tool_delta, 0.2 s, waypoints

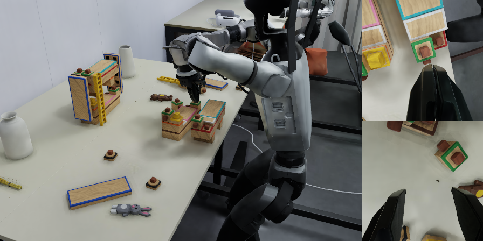R 45 549 1237, -24 97 -10, -97 -23 10, 43. L 48 479 976, 25 97 3, 77 -18 -61, 0. Camera 638, 0 49 87, 100 0 0

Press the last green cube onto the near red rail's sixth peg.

R509528517513484450511 L501500500498500499500
